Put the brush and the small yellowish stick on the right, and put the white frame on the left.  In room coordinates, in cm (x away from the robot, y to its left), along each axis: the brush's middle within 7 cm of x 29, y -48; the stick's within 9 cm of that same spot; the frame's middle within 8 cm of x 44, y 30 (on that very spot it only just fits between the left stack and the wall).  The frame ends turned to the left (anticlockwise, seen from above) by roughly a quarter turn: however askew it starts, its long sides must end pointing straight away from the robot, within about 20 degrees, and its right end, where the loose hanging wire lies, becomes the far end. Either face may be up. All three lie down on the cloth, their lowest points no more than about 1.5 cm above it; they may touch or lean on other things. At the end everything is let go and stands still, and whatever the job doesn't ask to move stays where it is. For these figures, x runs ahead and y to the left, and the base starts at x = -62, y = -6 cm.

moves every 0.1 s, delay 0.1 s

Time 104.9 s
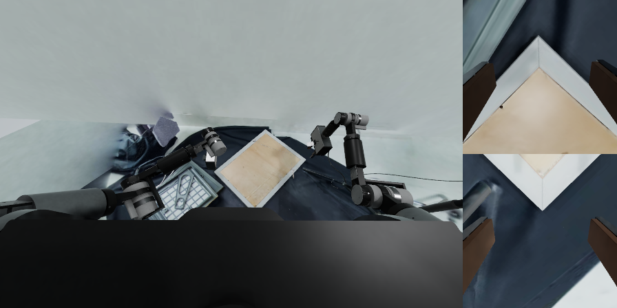C560 R619709375500600500503500600057e621644291 L474709354500600500504500600057e412639298 E500560

hold
hold
hold
hold
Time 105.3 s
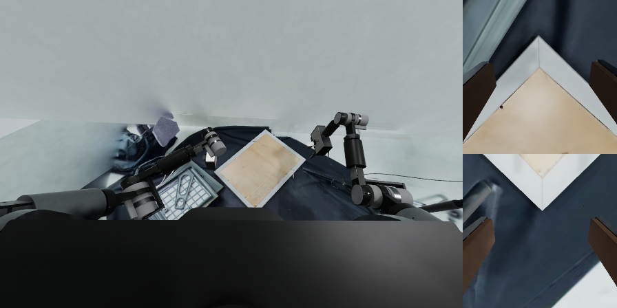C560 R619709375500600500504500600057e621644291 L474709353500600500504500600057e412639298 E500560

hold
hold
hold
hold
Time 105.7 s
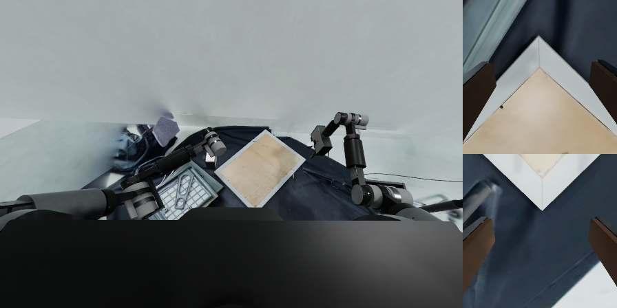C560 R619709375500600500504500600057e621644291 L474709353500600500504500600057e412639298 E500560

hold
hold
